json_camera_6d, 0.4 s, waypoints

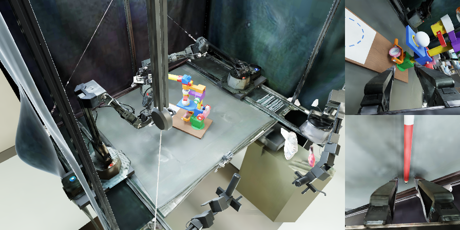R -159 -170 1590, -3 50 86, -99 8 -7, 30. L -2 -2 1273, 70 -20 68, 58 -39 -72, 38. Camera 1017, 0 -71 -71
{"right": {"position": [-0.159, -0.170, 1.590], "rotation": [0.103, 0.860, -0.499, -0.994, 0.076, -0.075], "gripper": 0.030}, "left": {"position": [-0.002, -0.002, 1.273], "rotation": [-0.410, -0.898, 0.157, 0.579, -0.390, -0.716], "gripper": 0.038}}

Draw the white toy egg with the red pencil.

{"right": {"position": [-0.159, -0.170, 1.590], "rotation": [0.103, 0.860, -0.500, -0.994, 0.075, -0.076], "gripper": 0.028}, "left": {"position": [-0.021, 0.000, 1.290], "rotation": [-0.215, -0.976, 0.019, 0.701, -0.168, -0.693], "gripper": 0.038}}
